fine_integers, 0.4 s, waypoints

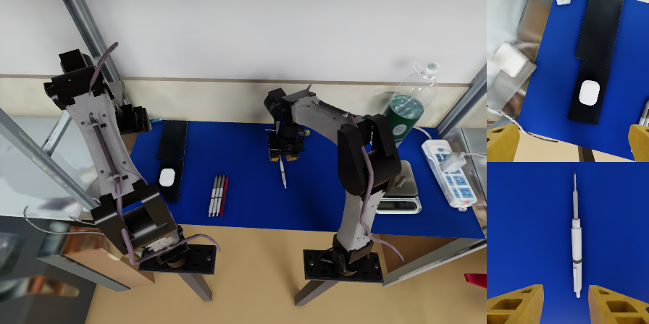R 307 -63 81, 3 2 -100, 8 -100 -2, 30. L 241 353 278, 39 10 -91, 26 -97 0, 76. Camera -198 32 828, 54 3 -84, 5 -100 -1
30746,-6277,8065,-31179,-1226,-408,2952,24099,35341,27798,-29988,-3923,-6384,7593

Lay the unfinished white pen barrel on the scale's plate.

30305,-6870,5561,-31442,-518,191,2844,24119,35332,27819,-29986,-3907,-6414,7686
